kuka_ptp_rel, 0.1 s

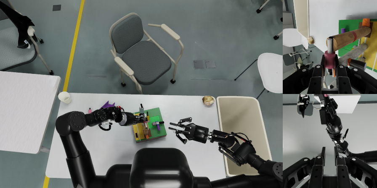R joints 46 -74 19 116 -108 -23 29, 285 -104 418, 26 95 -16, -96 26 -6, 21. L joints -112 22 48 -96 -9 -14 -9, 356 32 257, 20 -68 -70, -17 68 -71, 20. Camera 28 29 1372, 41 3 -91, 6 -100 0

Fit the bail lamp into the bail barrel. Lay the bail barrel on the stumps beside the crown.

R: GRIP(21.4)
L: PTP_REL {A1 0.09, A2 0.04, A3 -0.01, A4 0.01, A5 0.13, A6 0.01, A7 -0.17}
L: GRIP(32.8)
